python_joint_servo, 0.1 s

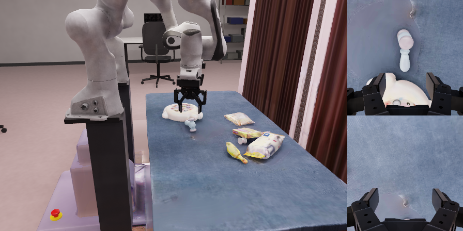R joints -27 36 43 -137 119 207 -50, 351 -217 184, 0 0 -100, -96 29 0, 70. L joints -57 24 20 -142 -27 163 22, 387 0 202, 0 0 -100, -99 -17 0, 52. Camera 167 -1289 603, 10 92 -38, 99 -11 0
right.servo_j([-0.471, 0.636, 0.751, -2.397, 2.080, 3.621, -0.872])
right.gripper.move(0.070)
left.servo_j([-0.997, 0.412, 0.341, -2.479, -0.466, 2.838, 0.383])
left.gripper.move(0.052)

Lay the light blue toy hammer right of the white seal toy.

left.servo_j([-0.997, 0.411, 0.340, -2.481, -0.466, 2.838, 0.383])
